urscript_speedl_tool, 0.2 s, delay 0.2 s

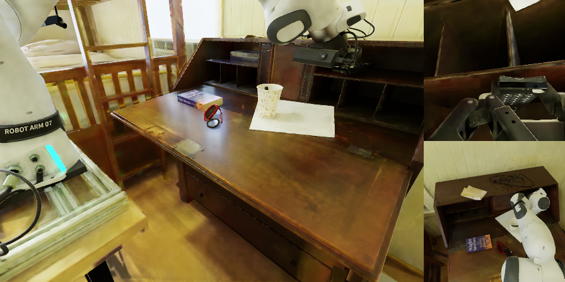R 440 137 730, 64 69 35, -48 -1 88, 52. Camera 299, -1 49 87, 100 3 0

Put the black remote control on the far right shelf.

speedl(in_tool([0.002, 0.001, 0.027, -0.01, 0.02, -0.03]), a=5)
rq_move(222)
